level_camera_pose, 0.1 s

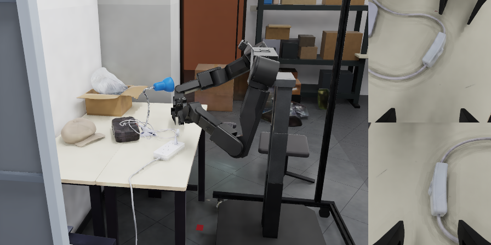R -28 748 2042, 2 63 -78, -100 0 -2, 43. L -2 687 1883, -30 70 65, 91 -1 42, 49. Camera 802, 0 34 94, 100 0 0
R493687761502563422400500498043 L500672721470570565591499542049

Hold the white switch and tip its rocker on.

R492687762501564423400500499044 L496673723480571567596500528050
